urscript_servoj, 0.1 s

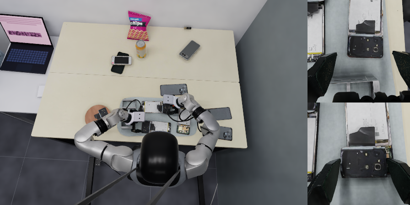R joints -67 -42 65 23 30 22 57, 311 -36 28, -5 58 -82, 100 2 -5, 66. L joints -47 78 -55 -27 -40 29 -45, 202 98 57, -1 -60 -80, -100 -4 4, 81. Camera -22 26 1009, 34 1 -94, 7 -100 1
servoj([-1.1653, -0.7294, 1.1413, 0.4038, 0.5244, 0.3873, 0.9956]) # right
rq_move(50) # right
servoj([-0.8193, 1.3665, -0.9629, -0.4764, -0.6940, 0.5065, -0.7929]) # left
rq_move(3) # left

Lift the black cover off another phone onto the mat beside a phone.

servoj([-1.1972, -0.6825, 1.1478, 0.5260, 0.4863, 0.2811, 1.0464]) # right
rq_move(90) # right
servoj([-0.8315, 1.3138, -0.9711, -0.4943, -0.6474, 0.5488, -0.7749]) # left
rq_move(0) # left
